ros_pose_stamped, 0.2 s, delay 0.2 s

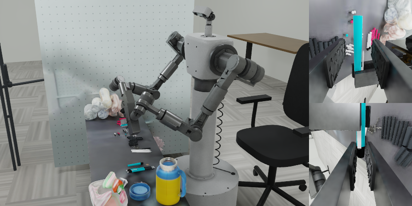R 472 22 119, -2 78 -62, 0 -62 -78, 10. L 510 33 119, -1 -82 -58, 3 -58 82, 31. Camera 943 1677 866, -32 -88 -34, -94 34 0
right_pose: {position: {x: 0.4716, y: 0.0218, z: 0.1189}, orientation: {x: -0.900, y: -0.003, z: 0.012, w: 0.436}}
right_gripper: {position: 0.0100}
left_pose: {position: {x: 0.5105, y: 0.0335, z: 0.1191}, orientation: {x: 0.888, y: 0.010, z: -0.011, w: 0.460}}
left_gripper: {position: 0.0313}

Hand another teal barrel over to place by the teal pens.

right_pose: {position: {x: 0.4717, y: 0.0216, z: 0.1186}, orientation: {x: -0.900, y: -0.003, z: 0.012, w: 0.436}}
right_gripper: {position: 0.0070}
left_pose: {position: {x: 0.5106, y: 0.0333, z: 0.1188}, orientation: {x: 0.888, y: 0.010, z: -0.011, w: 0.460}}
left_gripper: {position: 0.0000}
